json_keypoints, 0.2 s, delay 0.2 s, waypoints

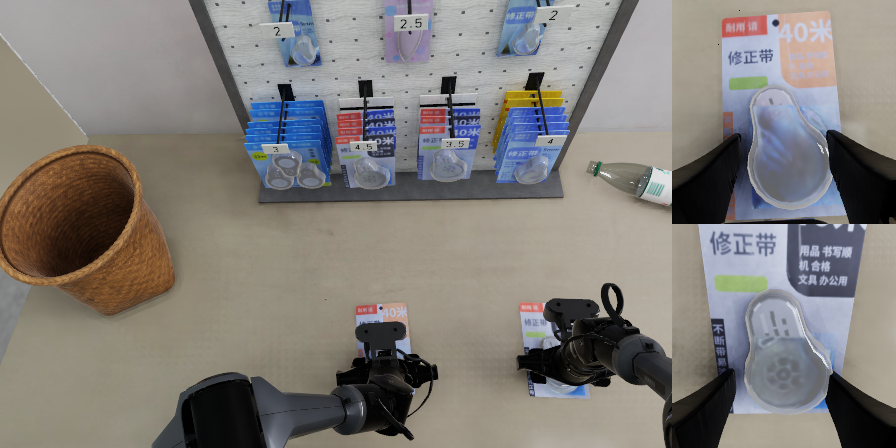R 218 -269 15, 1 0 -100, 0 -100 0, 68. L 221 24 19, 47 5 -88, 11 -99 0, 64. Camera 4 -2 927, 48 13 -87, 8 -99 -11
{"right": {"points": [216.7, -268.8, 134.9, 218.1, -224.7, 14.9, 218.0, -313.1, 14.9]}, "left": {"points": [164.2, 18.5, 124.5, 225.4, -17.4, 19.0, 216.2, 65.8, 18.6]}}

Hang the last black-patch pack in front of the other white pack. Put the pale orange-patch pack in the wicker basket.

{"right": {"points": [215.6, -269.2, 151.3, 217.5, -245.4, 31.4, 217.7, -292.5, 31.3]}, "left": {"points": [163.2, 20.6, 140.5, 222.5, 5.3, 35.2, 217.7, 47.3, 34.9]}}
